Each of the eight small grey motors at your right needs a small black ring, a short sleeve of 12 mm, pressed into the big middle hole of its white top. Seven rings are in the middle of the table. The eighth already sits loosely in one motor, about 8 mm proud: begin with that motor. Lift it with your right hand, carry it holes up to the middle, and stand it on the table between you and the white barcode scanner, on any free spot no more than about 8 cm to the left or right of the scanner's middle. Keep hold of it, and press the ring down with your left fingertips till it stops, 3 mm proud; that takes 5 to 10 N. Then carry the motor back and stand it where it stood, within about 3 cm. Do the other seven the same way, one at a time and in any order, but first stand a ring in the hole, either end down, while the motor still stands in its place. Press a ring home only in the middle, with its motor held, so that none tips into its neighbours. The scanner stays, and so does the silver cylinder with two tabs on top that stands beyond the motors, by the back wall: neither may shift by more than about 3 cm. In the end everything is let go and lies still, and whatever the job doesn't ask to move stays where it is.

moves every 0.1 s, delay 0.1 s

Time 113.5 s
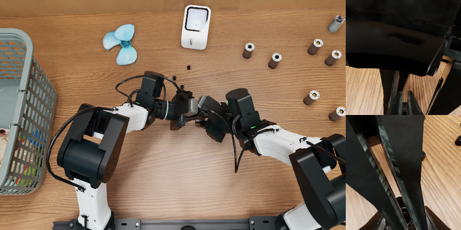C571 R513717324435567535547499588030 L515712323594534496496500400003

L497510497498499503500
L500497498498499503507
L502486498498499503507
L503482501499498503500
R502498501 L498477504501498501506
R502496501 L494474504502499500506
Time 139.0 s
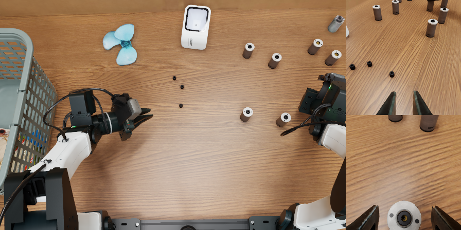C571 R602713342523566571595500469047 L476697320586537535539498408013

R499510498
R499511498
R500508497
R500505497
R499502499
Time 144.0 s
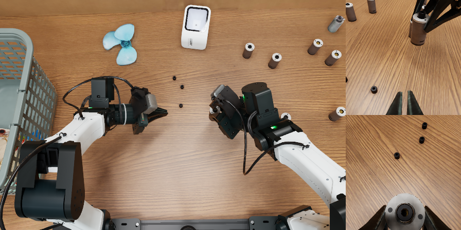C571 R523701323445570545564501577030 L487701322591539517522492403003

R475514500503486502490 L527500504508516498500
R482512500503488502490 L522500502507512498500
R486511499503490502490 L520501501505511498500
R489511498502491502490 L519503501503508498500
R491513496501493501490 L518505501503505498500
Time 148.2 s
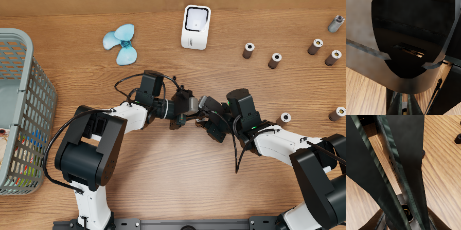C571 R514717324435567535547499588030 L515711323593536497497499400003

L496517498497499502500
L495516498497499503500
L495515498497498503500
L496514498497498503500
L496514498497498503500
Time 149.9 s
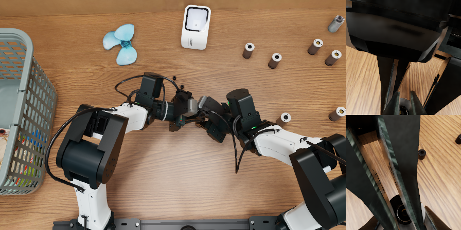C571 R513717323435567535547500588030 L514712322593536495497495400007

R502496501 L494472505504499500506
R502494502 L492469505505501498500
R504493504 L494467505507502496500
R505492505502503499490 L495465506508503495500
R505491505502503499490 L497464507509503494500
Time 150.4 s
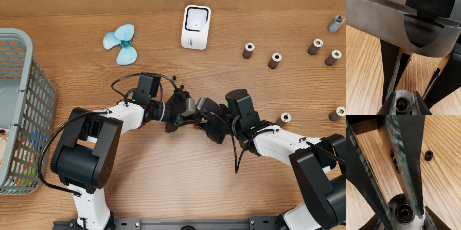C571 R512717322433567532544501590030 L511712321591541495500489401013

R505490506502503499490 L497462508510503493500
R505489506502503499490 L498460508510503493500
R505488507503503500490 L498458509511503492500
R505488507503503500490 L501457511513503492500
R504489507503503500490 L503458511513503492500
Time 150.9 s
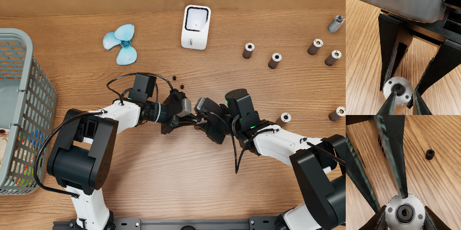C571 R512717322434568531544502590030 L508712320590543494501486401013

R504489507503503500490 L504460510512504492500
R504488507503503500490 L504461510511503492500
R504488507503503500490 L505461512512503492500
R503489508504503501490 L505460513512503491500
R501489507504502501490 L504465511511503493500
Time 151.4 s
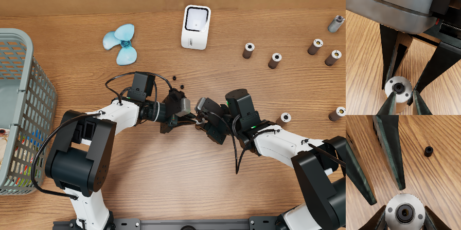C571 R513717322436569532546501589030 L508709320591542495499489401013

R499490505503500502490 L503477506507502495500
R498491503503500502490 L501490501502501498500
R498494502 L500499500
R498495502
R499498500
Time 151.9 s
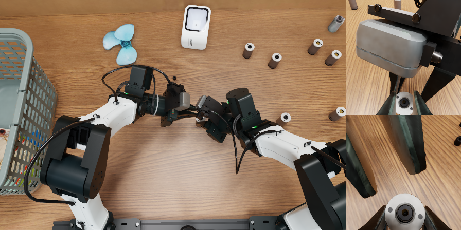C571 R514715323436568535547499588030 L509702323593537496497497400013

hold
hold
hold
hold
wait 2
L500502500
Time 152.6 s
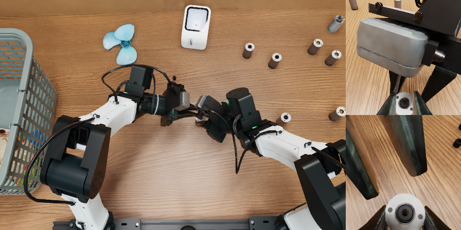C571 R513715323435568535547499588030 L509701323593537496497497400013

R501489500499502500490 L487499500
R502477500499504500490 L475496500
R506465503500509501490 L467492502504496499500
R510456509503512501490 L467488503508493497500
R508466511503511500490 L478489497506495498500
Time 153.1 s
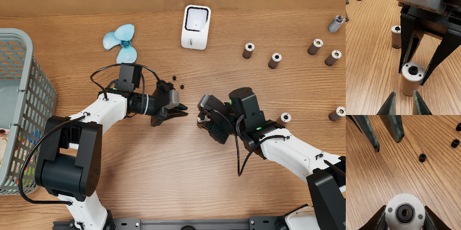C571 R515708321436568536550501586030 L500701324592539499502493400013

R516471514502513499490 L478495490502492498500
R525476514500515498490 L474500488500488499500
R534476515501517498490 L473502487498486499500
R536474518503518499490 L476502489496486499500
R539480518503519499490 L482505489494489500500
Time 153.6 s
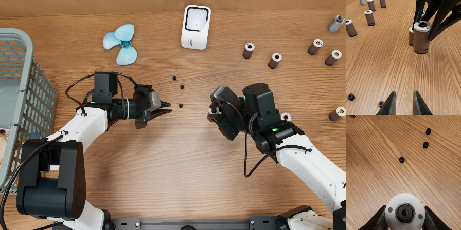C571 R524697323443568546564501577030 L489697324592536517516503401013

R541486517501519498490 L484508490493489500500
R543492515500519498490 L485507491495490501500
R544496514500519498490 L484507491495490501500
R544499513500520498490 L484507492495491501500
R544504510499520498490 L484508492496491500500
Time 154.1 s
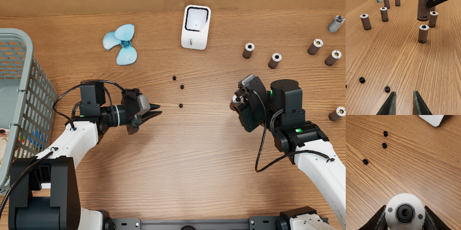C571 R540692328455566561581500559030 L482696323589536528529501404013

R545509508497520498490 L485508491496492500500
R546513506497521498490 L485508491496492500500
R546514506497521498490 L490507492496494501500
R546515506497521498490 L495508493496497501500
R546514506497521498490 L499509493496498501500
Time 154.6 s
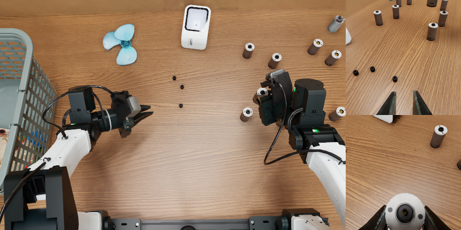C571 R557691333472565571593500536030 L476695322587535535537501407013

R546517505496521498490 L500509493497498500500
R546521504495520498490 L500509493497499500500
R546524504494520499490 L500509493496499500500
R546526504494520499490 L500507495497499501500
R546525504494520499490 L500505496
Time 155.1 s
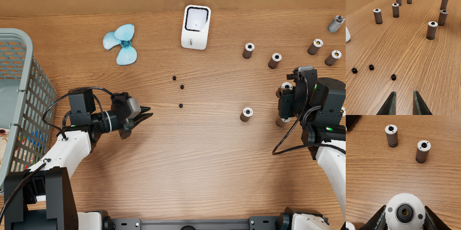C571 R574692337490563577599501512030 L476697321586536535538500407013

R545526503494520499490 L500503497
R545525504495519499490
R545525505496519499490
R544527505496518499490
R538527504495516499490
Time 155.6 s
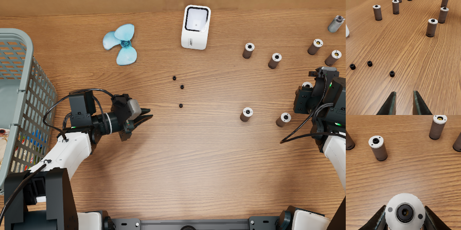C571 R589698339506565576600502491030 L476698320586537536539499408013

R533527504495514499490
R526523504497512498490
R521520504498510498490
R516521502497509498490
R512525499496508499490
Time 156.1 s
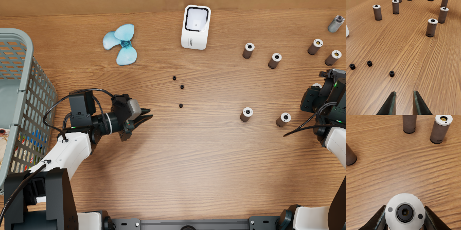C571 R599706342517565574597502476030 L476698320586537536539499408013

R509527497495507499490
R507527495495505499490
R505527493494504499490
R504525491494503499490
R503525491494503499490
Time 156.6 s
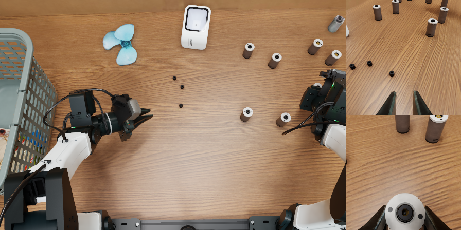C571 R601709344520564574596502473030 L476698320586537536539499408013

R503525492494503499490
R503527491494503499490
R503527491494503499490
R503524490493503499490
R503521491493503499490
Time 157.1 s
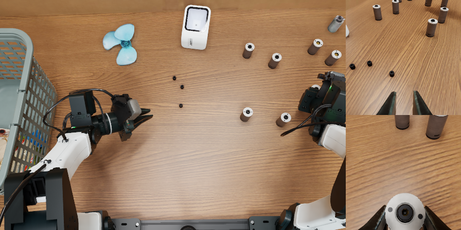C571 R601712344520564575596502473030 L476698320586537536539499408013

R503518491494503499490
R503518491494503499490
R503518491494503499490
R503518491494503499490
R502515492495503499490
R501509495497502499490
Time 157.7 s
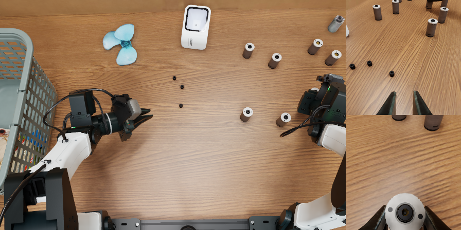C571 R602716342521566572596501471030 L476698320586537536539499408013

R501503498
hold
hold
hold
hold
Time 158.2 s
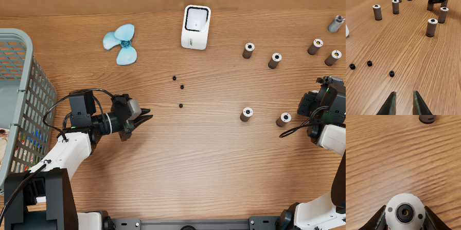C571 R603717341524567570595499469030 L476698320586537536539499408013

R500501500500499501524
R500500500500499501524
R498500501500499501515
R498500501
hold
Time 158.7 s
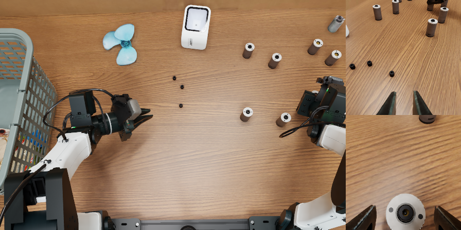C571 R603717341523567570595499469052 L476698320586537536539499408013

hold
R498485501
R498470500
R499447506504498499500
R500427516509497497500
R489432519510494497500
R479445516508492497500
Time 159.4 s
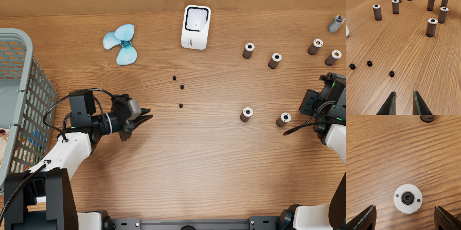C571 R601708338521572566595500470052 L476698320586537536539499408013

R466462514506490498500
R460469514505489498500
R459474514505490498500
R459477514506491498500
R461480514506491498475
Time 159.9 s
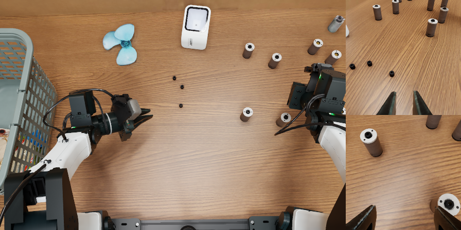C571 R586701341510571570599501485052 L476698320586537536539499408013

R462482513505492499475
R462485513505492499488
R461486514506492499500
R461489515505491499500
R461494514504491499500
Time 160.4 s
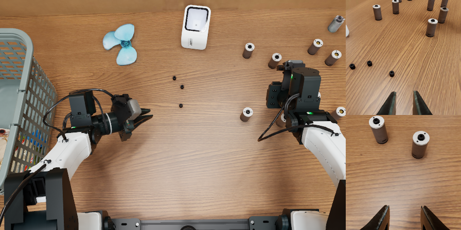C571 R568700343499570572600501501028 L476698320586537536539499408013

R461497514503491499500
R460496514504491499500
R460496515504491499500
R459496515504491499500
R459496514504491499500
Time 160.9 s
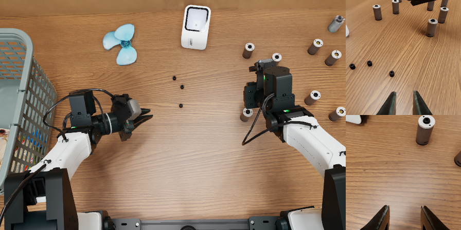C571 R551703346487570571599501517028 L476698320586537536539499408013

R458496514504491500500
R458496514504491500500
R458497515504490500500
R457497514504490500500
R456497514503490500500
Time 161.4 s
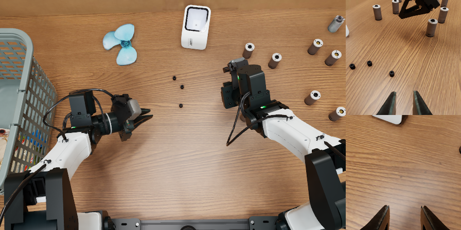C571 R536706348478569569596501530028 L476698320586537536539498408013

R454498513503490500500
R454498513504489500500
R454500512504489500500
R454501512504489500500
R457501511503490501500
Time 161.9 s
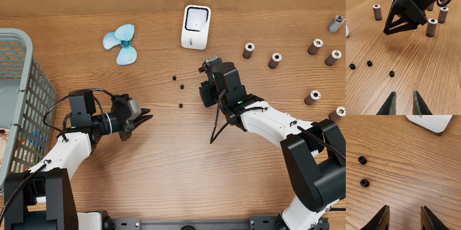C571 R517710351469569565590500543028 L476698320586537536539498408013

R460501510503491501500
R467499510503493501500
R472498509504494501500
R476498508504495500500
R478500507503495500500
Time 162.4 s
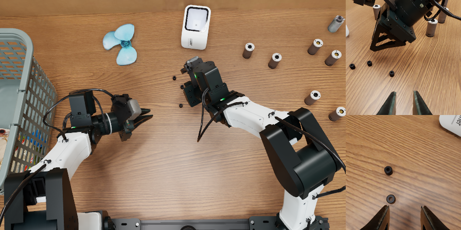C571 R506714353463569562587501550028 L476698320586537536539498408013

R483498507503496500500
R487499506503497501500
R490500506504497501500
R490502505503497501500
R492502503502497500500
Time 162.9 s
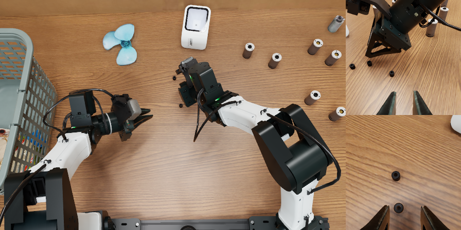C571 R502716354461568562585501552028 L476698320586537536539498408013

R493503502
R493503503502498500500
R493505502
R494507502
R494505501
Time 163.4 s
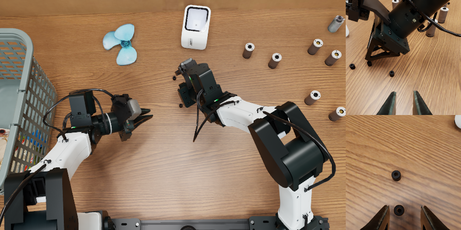C571 R502718355461568562585501553028 L476698320586537536539498408013

R495502501
R495500501
R495499501
R495499501
R495499501
R495499500
R496499501
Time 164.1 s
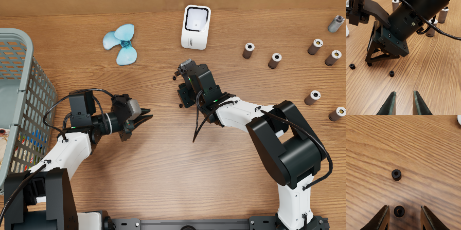C571 R501720355461568562585501553028 L476698320586537536539498408013

R497498501
R498498502
R499497502
R499497502
R499497502
R499498501
hold
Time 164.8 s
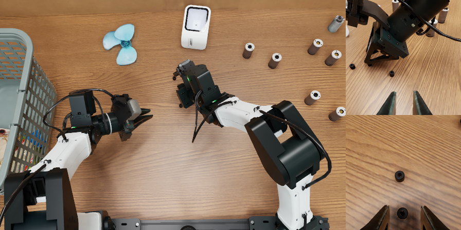C571 R500720355460567562584500554028 L476698320586537536539498408013

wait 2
R499505501
R498510501
R499514500
R500514498
R501509498
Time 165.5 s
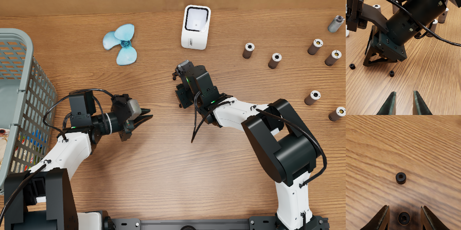C571 R499721355459567562584500555028 L476698320586537536539498408013

R501507498
R502506498
R502506498
R502505497499500499479
R502504498499500499479
